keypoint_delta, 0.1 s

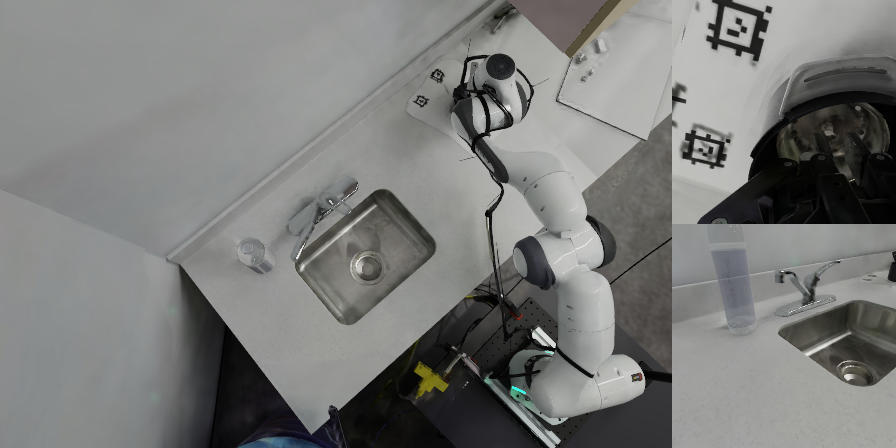R 408 1391 674, 5 98 18, -97 1 23, 19. Camera 1437, 0 98 21, 100 0 0

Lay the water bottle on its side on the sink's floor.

R500457502504500498495500500
